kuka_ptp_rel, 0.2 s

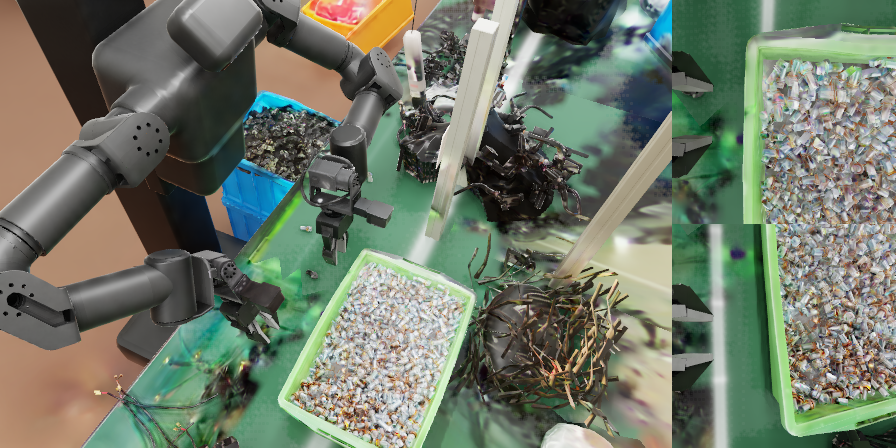R joints -30 -90 78 -145 -104 1 -55, 258 -269 133, 43 0 -90, -9 -99 -5, 29. L joints -52 30 -80 -117 136 9 83, 313 -42 153, 12 -21 -97, -3 -98 21, 40. Camera 592 -646 1133, -25 55 -79, 91 42 0

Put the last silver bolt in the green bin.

R: GRIP(28.9)
L: PTP_REL {A1 0.55, A2 3.06, A3 -3.18, A4 -3.70, A5 -0.81, A6 -4.47, A7 -0.16}
L: GRIP(40.4)
